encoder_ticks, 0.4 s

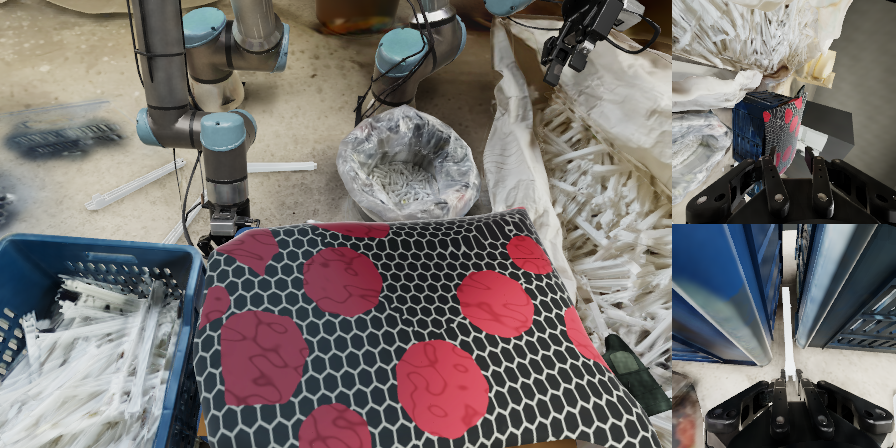R joints 94 -68 131 -182 -88 -183, 546 -55 26, 49 7 -87, 13 -99 0, 18. L joints 139 -114 129 -151 -149 -249, 318 462 423, 89 -29 -36, 42 22 88, 49. Camera 924 147 842, -55 -1 -84, -11 99 6
3120,1272,3535,-27,1043,-30,18,3628,754,3515,334,352,-790,49

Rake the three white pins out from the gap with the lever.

3120,1244,3549,-13,1044,-32,0,3628,754,3515,334,352,-790,49
